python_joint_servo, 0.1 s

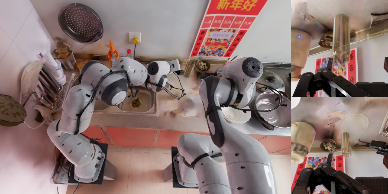R joints -6 -64 -5 -161 -1 127 -12, 347 -365 405, 49 -1 -87, 0 100 -1, 88. L joints -39 34 -8 -111 -17 197 14, 581 -237 199, 57 -53 -63, 66 75 -3, 88. Camera -177 -23 1112, 49 0 -87, 4 -100 2
right.servo_j([-0.113, -1.115, -0.093, -2.816, -0.014, 2.217, -0.204])
right.gripper.move(0.088)
left.servo_j([-0.675, 0.595, -0.145, -1.930, -0.295, 3.430, 0.238])
left.gripper.move(0.088)

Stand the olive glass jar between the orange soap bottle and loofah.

left.servo_j([-0.689, 0.700, -0.144, -1.823, -0.276, 3.469, 0.242])
